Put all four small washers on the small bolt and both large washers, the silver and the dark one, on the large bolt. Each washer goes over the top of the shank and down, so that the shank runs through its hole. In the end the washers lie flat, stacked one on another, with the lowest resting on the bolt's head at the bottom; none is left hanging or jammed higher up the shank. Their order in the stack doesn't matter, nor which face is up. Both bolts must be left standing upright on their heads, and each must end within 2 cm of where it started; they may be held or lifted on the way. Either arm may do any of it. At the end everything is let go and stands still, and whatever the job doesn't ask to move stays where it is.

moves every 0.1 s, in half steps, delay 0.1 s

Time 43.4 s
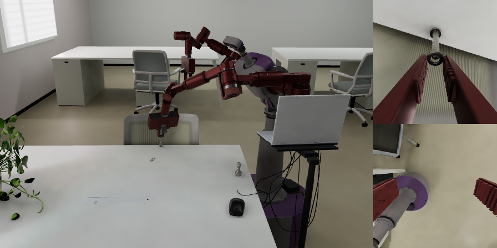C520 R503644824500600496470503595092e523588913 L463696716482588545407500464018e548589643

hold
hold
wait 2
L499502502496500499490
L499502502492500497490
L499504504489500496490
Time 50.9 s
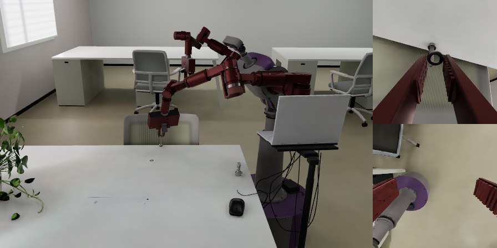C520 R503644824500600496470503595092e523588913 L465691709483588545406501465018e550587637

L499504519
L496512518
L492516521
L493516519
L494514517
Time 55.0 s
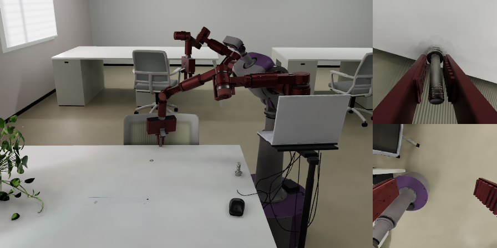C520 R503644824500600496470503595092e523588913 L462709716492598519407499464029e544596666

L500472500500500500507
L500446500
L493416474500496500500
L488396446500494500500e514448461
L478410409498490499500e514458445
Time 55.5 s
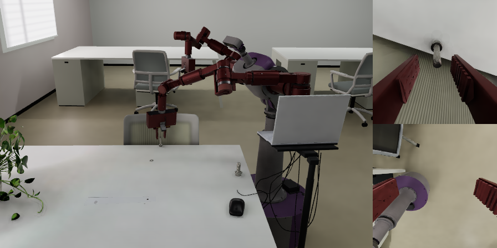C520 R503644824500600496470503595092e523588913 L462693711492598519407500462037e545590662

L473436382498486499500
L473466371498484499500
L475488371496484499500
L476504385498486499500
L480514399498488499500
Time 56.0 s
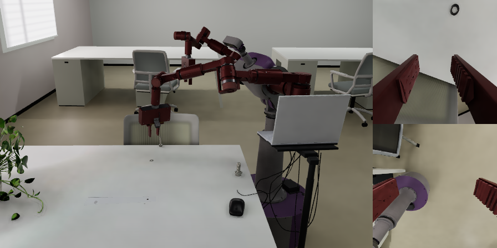C520 R503644824500600496470503595092e523588913 L455684680490598516413499450037e547587650

L487538431498492499500
L492558463500496500500
L498572482
L501576496
L502566501
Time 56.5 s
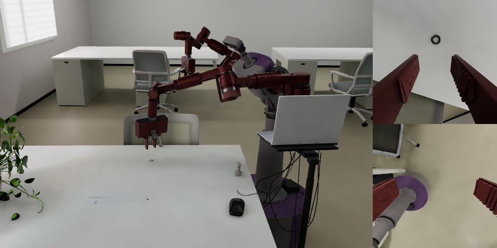C520 R503644824500600496470503595092e523588913 L453699670490598515416500446037e546595645

L502556501
L500534500
L500514500
L500506500
hold
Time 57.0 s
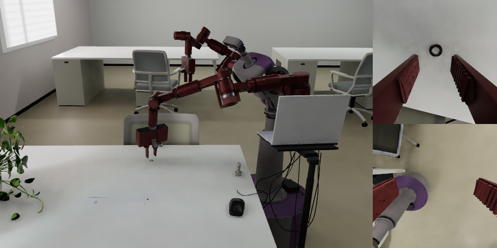C520 R503644824500600496470503595092e523588913 L453706669491598515416500446037e545601646

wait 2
L500508500
L500516500
L500520500
L500520500
L500516500
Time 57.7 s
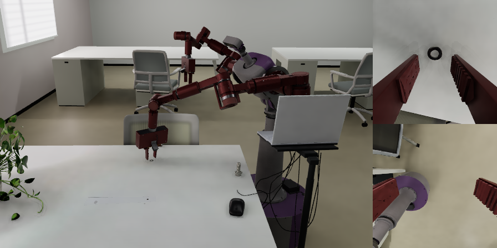C520 R503644824500600496470503595092e523588913 L453710669491598515416500446037e544603646

L502512501
L500508500
L500506500
L501504503
hold
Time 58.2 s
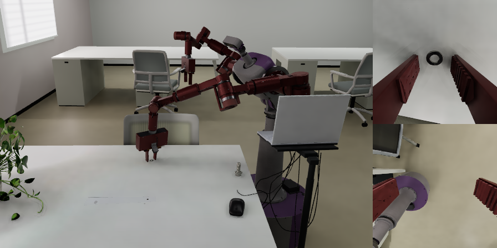C520 R503644824500600496470503595092e523588913 L453712669491598515416500446037e544604646

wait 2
L498500499500498500473
L500500500500498500473
L498500499500500500489
L500498500500500500493
L499500502500500500493
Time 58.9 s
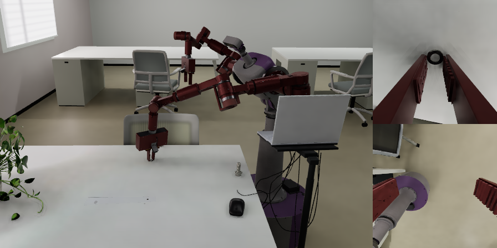C520 R503644824500600496470503595092e523588913 L453712669490598515416500446018e544604646

L500500500500500500493
L500488500
L500476500
L503446510502502501490
L505416517503502503490
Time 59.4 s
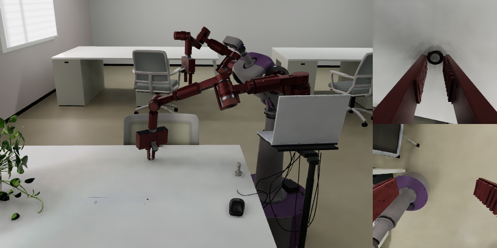C520 R503644824500600496470503595092e523588913 L453707671491598515415500447018e545600645

L513412552510506508490
L523424583517512511490
L528448598523516513490
L532474610527516514490
L531490607525514513490
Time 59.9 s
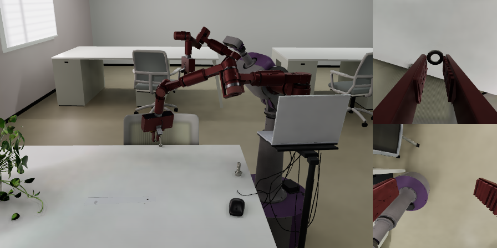C520 R503644824500600496470503595092e523588913 L460691693484593533410500457018e550587638

L526496593522514510490e506494489
L523498570515510506490e502496501
L515498546509506503490
L503504527506504502490
L498508516
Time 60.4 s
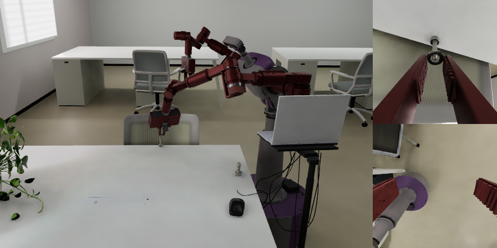C520 R503644824500600496470503595092e523588913 L465690710482587546407500465018e551586636

L496514518
L492516521
L493516519e492504527
L494514515e494500523
L497506509
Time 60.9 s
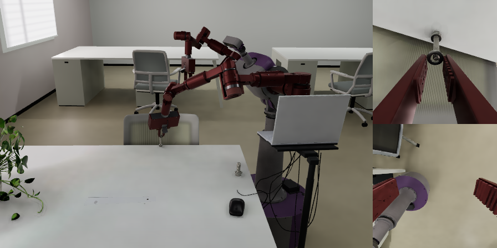C520 R503644824500600496470503595092e523588913 L464695714483587547407501464018e549589639

L499502504
hold
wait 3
L499504504
L497508508
L497508508
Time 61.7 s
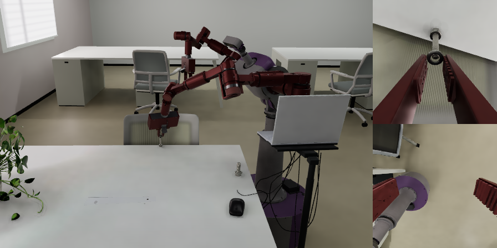C520 R503644824500600496470503595092e523588913 L463695715482587547407500464018e548589641

L498506506
L499504504
L499504504
hold
hold
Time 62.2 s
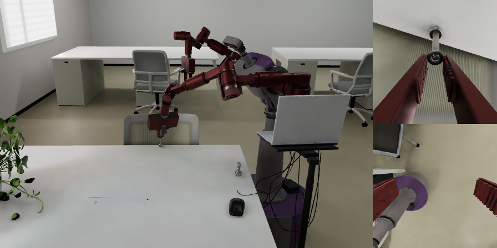C520 R503644824500600496470503595092e523588913 L462696716483587547407500464018e548590643

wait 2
L500500500496500499490
L499500502492500497490
L499504502489500496490
L502508501485500494490
L501514503485500494490
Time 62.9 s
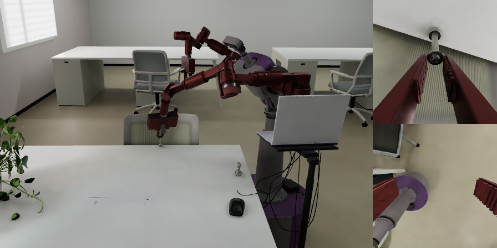C520 R503644824500600496470503595092e523588913 L462697716484590540407500464018e547590648

L502518501487500495490
L502524501487500495490
L502532501485500494490
L501534503483500494490
L502534501479500492490
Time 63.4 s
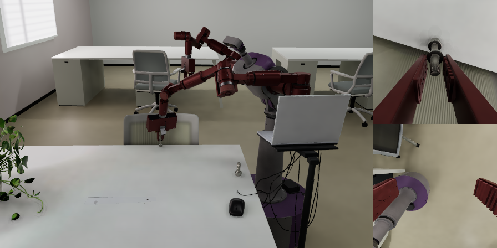C520 R503644824500600496470503595092e523588913 L462704716489595528407499464018e545593659

L503526503483500494490
L502518505491500495490e494528521
L500510500e497518503
L501504498
hold
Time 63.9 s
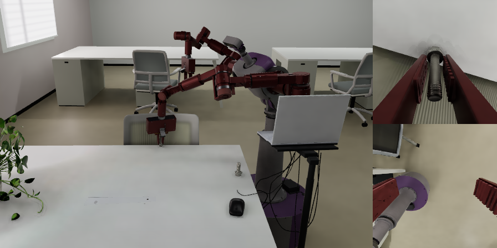C520 R503644824500600496470503595092e523588913 L462708716492598520407500464018e544598666

hold
L500500500497500501527
L500500500497500501527
L500498500500500500512
hold
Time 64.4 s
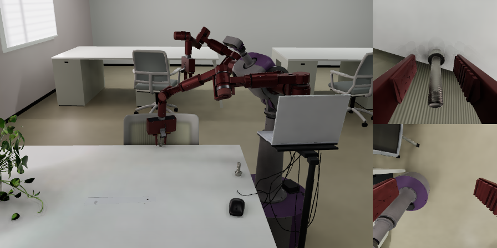C520 R503644824500600496470503595092e523588913 L463709716492598519407500464044e544597666

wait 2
L500496500
L500490500
L500456500
L498424499
L498404499
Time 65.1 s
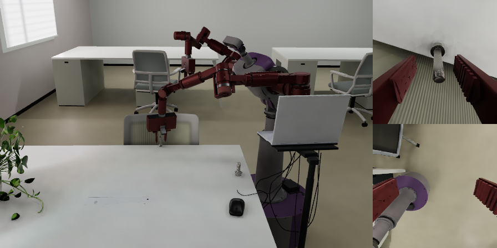C520 R503644824500600496470503595092e523588913 L463700716492598519407500464044e545592665

L500392500
L524404494e522434468
L545420487e529424449
L564448477
L575474476
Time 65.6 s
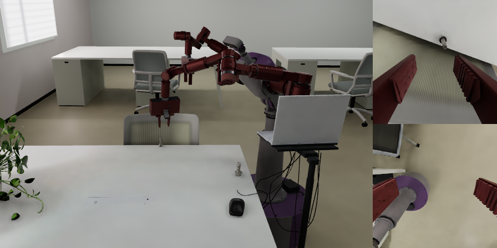C520 R503644824500600496470503595092e523588913 L472679714493598519407500464044e551576659

L554490481
L526494488
L510498495
hold
hold
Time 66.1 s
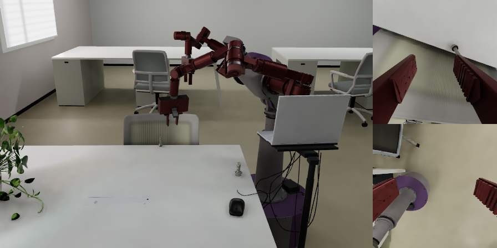C520 R503644824500600496470503595092e523588913 L480678712493598519406500465044e556568652

hold
hold
hold
hold
hold
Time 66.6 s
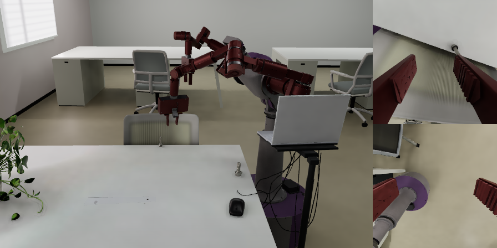C520 R503644824500600496470503595092e523588913 L480678712493598519407500465044e556568652

hold
hold
hold
hold
hold
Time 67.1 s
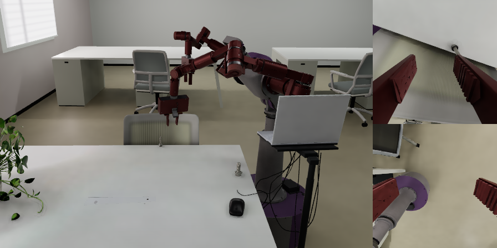C520 R503644824500600496470503595092e523588913 L480678712493598519407500465044e556568652

hold
hold
hold
hold
hold
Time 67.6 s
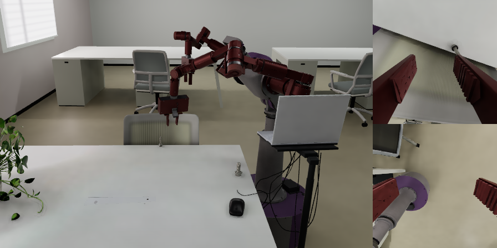C520 R503644824500600496470503595092e523588913 L480678712493598519407500465044e556568652

done
